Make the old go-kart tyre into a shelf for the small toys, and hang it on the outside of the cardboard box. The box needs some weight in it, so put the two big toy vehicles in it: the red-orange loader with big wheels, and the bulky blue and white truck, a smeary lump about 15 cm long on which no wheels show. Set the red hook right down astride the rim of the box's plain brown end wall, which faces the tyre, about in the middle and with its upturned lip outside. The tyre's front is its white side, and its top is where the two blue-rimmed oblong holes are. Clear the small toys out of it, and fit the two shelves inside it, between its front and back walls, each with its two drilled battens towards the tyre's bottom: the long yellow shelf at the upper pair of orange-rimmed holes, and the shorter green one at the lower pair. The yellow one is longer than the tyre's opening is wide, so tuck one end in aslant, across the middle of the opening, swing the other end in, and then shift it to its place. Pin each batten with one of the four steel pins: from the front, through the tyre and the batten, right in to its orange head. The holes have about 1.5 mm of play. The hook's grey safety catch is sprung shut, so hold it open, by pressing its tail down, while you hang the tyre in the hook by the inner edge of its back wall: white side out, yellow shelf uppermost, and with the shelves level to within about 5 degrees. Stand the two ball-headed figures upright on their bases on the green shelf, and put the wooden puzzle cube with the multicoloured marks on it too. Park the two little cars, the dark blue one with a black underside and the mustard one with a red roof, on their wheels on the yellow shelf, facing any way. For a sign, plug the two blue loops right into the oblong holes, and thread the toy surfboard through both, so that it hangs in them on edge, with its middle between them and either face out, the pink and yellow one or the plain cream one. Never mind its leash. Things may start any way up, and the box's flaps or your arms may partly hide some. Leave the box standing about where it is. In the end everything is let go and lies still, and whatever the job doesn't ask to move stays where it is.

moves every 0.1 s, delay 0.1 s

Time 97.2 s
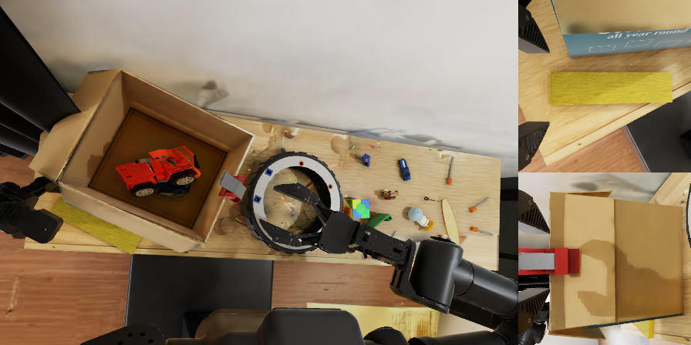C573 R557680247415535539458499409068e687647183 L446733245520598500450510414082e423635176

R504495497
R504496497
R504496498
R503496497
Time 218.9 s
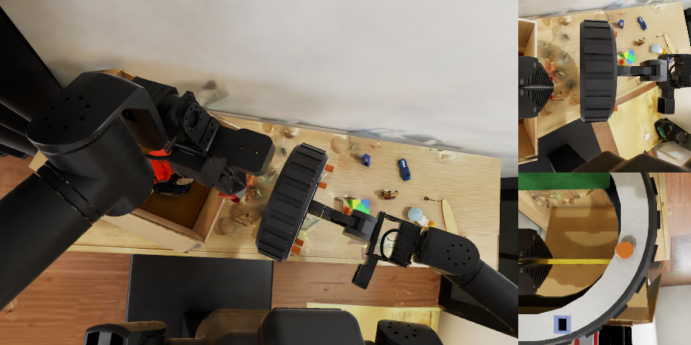C573 R579697249415537539466407514005e686633172 L539659256552582476458500409000e452600207

R484497492506500518496
R481496489506499517496
R488496494503500511496
R490496495502500507496
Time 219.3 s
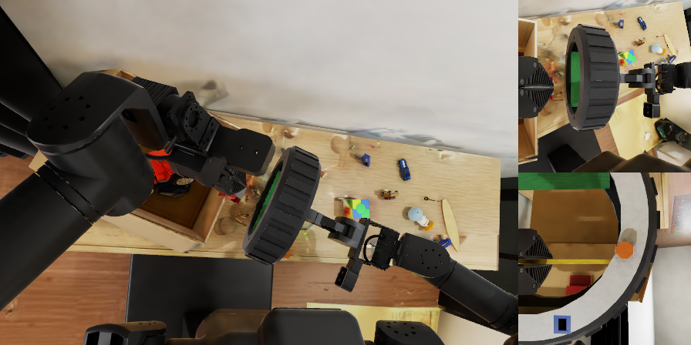C573 R574697246410515541487401505005e688644174 L539659256552582476458500409000e452600207

R489494495503500506496
R488494494502500507496
R489493494502500506496
R491493495502500505496
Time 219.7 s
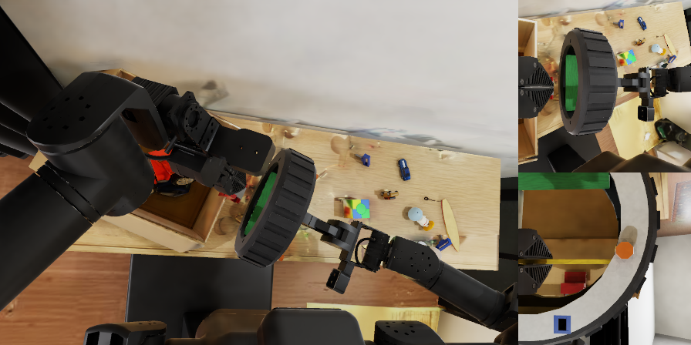C573 R571698245410508542492400503005e688649175 L539659256552582476458500409000e452600207

R492493495502499505496
R492493495502499505496
R493494497501499504496
R493494497501500504496
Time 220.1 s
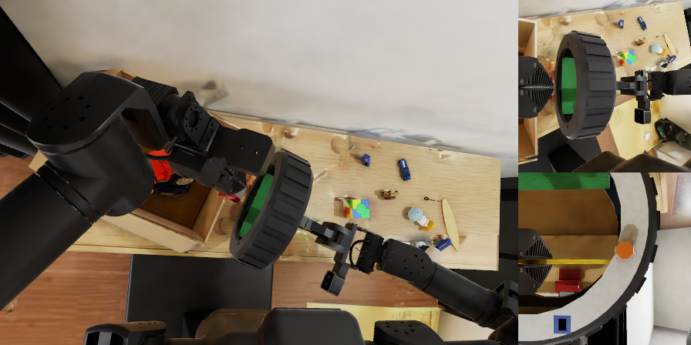C573 R568697243409504542496400501005e688653175 L539659256552582476458500409000e452600207

R494494497502500504496
R496493497501499503496
R497493498
R498493499
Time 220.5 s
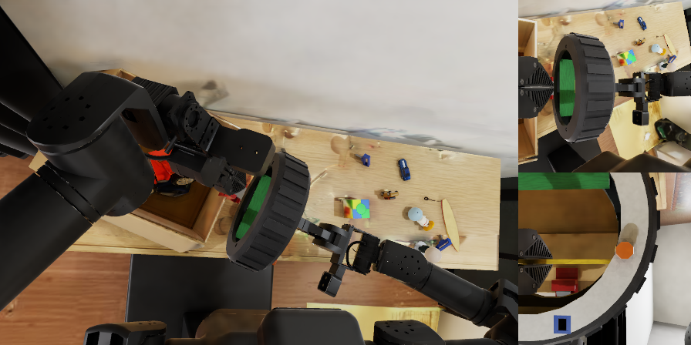C573 R567698243409502542498400501005e688655175 L539659256552582476458500409000e452600207

R498493500
R498493500
R498493500
R498493500
R498493499
R498492499 L498504501
R497492499 L495508503
R497491500502500502496 L493511504
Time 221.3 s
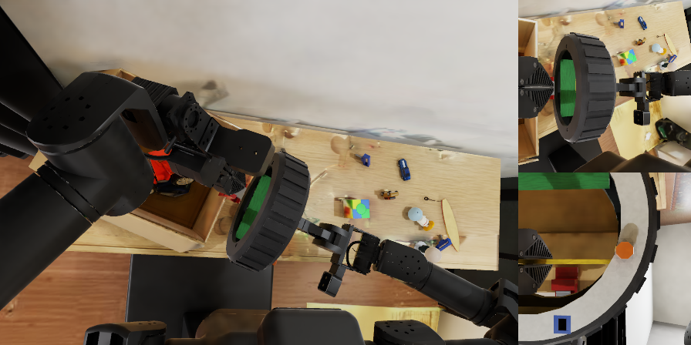C573 R567697243409502542499400501005e688655175 L538659256552582476458500409000e451600207

R497491500 L493511504
R497493499 L494511503
R498494499 L495512502
R498495499 L496513502
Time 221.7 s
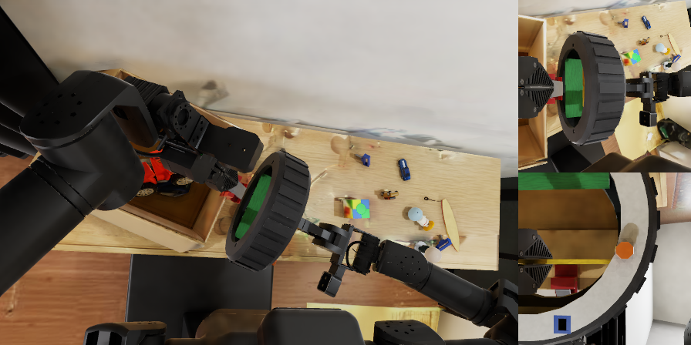C573 R567696243409501542499400500005e688655175 L536663257552582476458501409000e450602208

R498495499 L496513501
R498495499 L498513500
R498495499 L499512500
R498495499 L500510500
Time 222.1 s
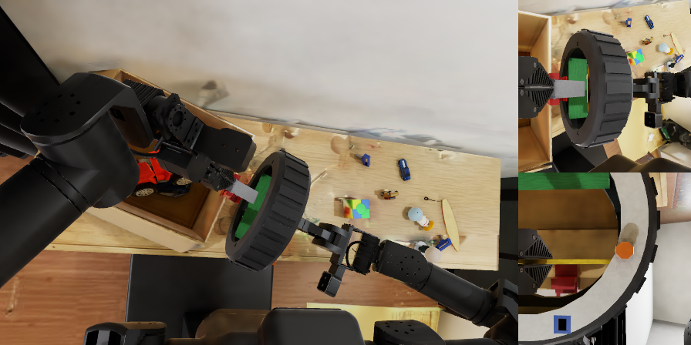C573 R566696243409501542499400500005e688655175 L535668257552582477458501409000e448604209

R499496499 L500506500
R500497500 L500505499
L501506499
L501507499
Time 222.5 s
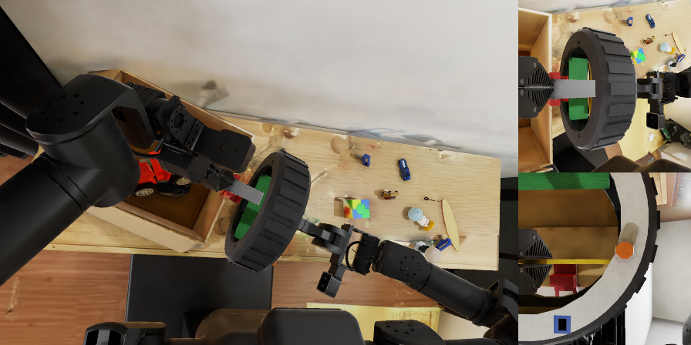C573 R566695243409500542500400499005e688655175 L535670257552582476458501409000e448604210

L501506499
L501506499
L500505499
L499504499
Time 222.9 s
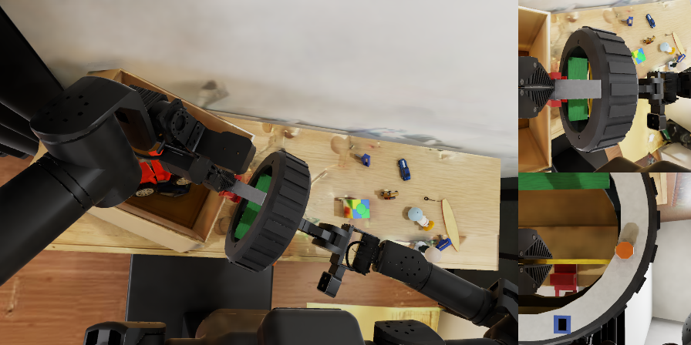C573 R566695243409500542500400499005e688655175 L536671257552582477458501409000e448605210

L499503499
L499503499
L499503500
L499503500
L499503499
L499503499
R495501503 L499503500
R490502505499500500496 L499503500
R487502506 L499503500
